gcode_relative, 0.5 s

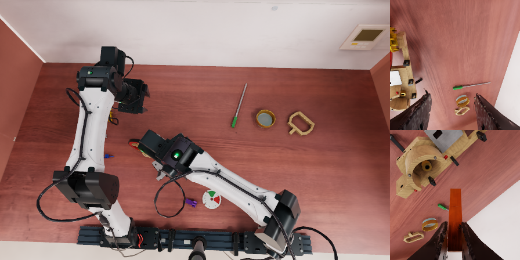R 278 54 221, 51 -10 -86, 71 62 35, 14. L 418 201 254, 27 -29 -92, 94 -14 32, 43. Camera 47 17 934, 38 2 -93, 4 -100 -1

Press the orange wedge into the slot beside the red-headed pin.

T1 G91 G1 X-20.4 Y26.2 Z-7.0 A-5.3 B3.7 C19.0 S0.0
T2 G91 G1 X0.0 Y0.0 Z0.0 A0.0 B0.0 C0.0 S43.4
